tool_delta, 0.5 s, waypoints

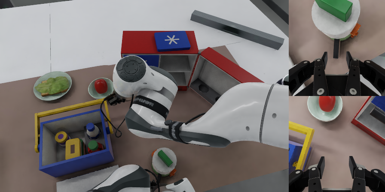R -80 642 416, -15 92 35, 83 -8 55, 50. L 59 765 104, -2 92 39, 95 14 -27, 46. Camera 834, 0 83 55, 100 0 0

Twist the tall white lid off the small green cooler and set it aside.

R430509465501499497499 L500500500500500500499
